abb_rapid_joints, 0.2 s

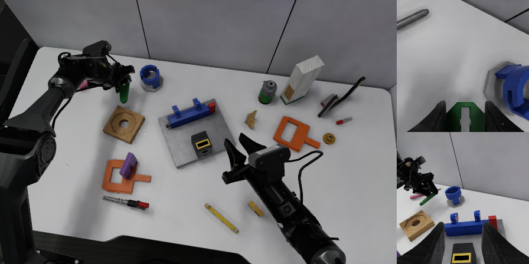R joints 27 84 -33 -23 -33 29, 349 -90 237, 76 60 -24, 56 -80 -23, 32. L joints -1 135 -108 -16 42 -12, 566 271 61, 42 -18 -89, 31 -89 32, 33. Camera 101 -46 870, 38 6 -92, 16 -99 0
T_ROB_R: MoveAbsJ [27.3,84.3,-33.2,-22.9,-33.5,29.0], vmax, fine, tool0;
T_ROB_R: g_MoveTo 31.7;
T_ROB_L: MoveAbsJ [-0.6,135.0,-108.4,-16.5,41.8,-11.9], vmax, fine, tool0;
T_ROB_L: g_MoveTo 33.1;

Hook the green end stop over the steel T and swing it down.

T_ROB_R: MoveAbsJ [33.7,88.2,-36.4,-13.3,-30.7,29.4], vmax, fine, tool0;
T_ROB_L: MoveAbsJ [-0.9,131.7,-104.3,-19.4,42.0,-18.5], vmax, fine, tool0;
T_ROB_L: g_MoveTo 0.0;
